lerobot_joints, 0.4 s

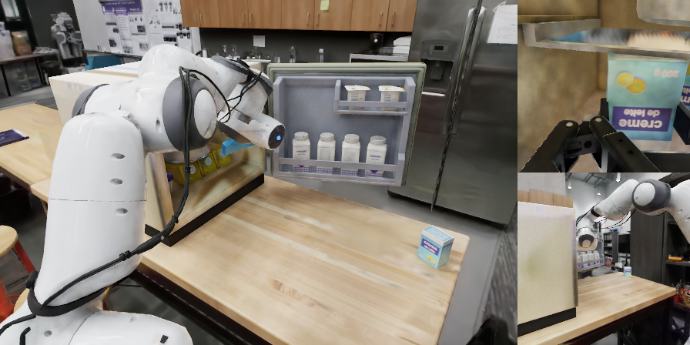R joints 20 28 -8 -90 116 117 -126, 758 352 328, 40 91 5, -92 40 -1, 60. Camera -130 -322 622, 78 44 -44, 47 -88 -4
{"j1.pos": 19.6, "j2.pos": 28.1, "j3.pos": -8.4, "j4.pos": -90.2, "j5.pos": 115.8, "j6.pos": 117.1, "j7.pos": -125.6, "grip.pos": 68}

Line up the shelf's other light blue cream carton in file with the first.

{"j1.pos": 17.0, "j2.pos": 26.7, "j3.pos": -8.5, "j4.pos": -92.6, "j5.pos": 108.1, "j6.pos": 104.0, "j7.pos": -122.1, "grip.pos": 23}
